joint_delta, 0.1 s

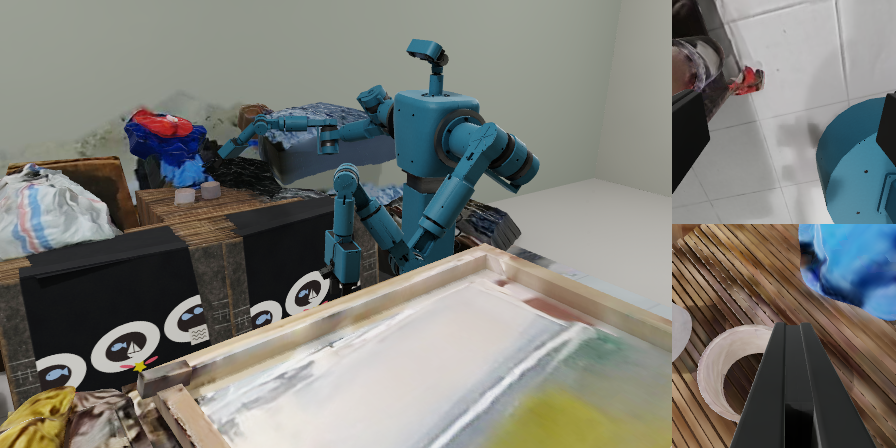R joints 143 -28 45 54 57 -45 -149, 559 -961 727, 64 -34 -69, -59 -79 -16, 0. L joints -125 -89 105 -111 -15 142 -24, 472 417 709, 4 -2 -100, -1 -100 2, 72. Camera 940 1679 1394, -32 -88 -34, -94 34 0

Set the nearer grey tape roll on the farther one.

R489499500503496509508541
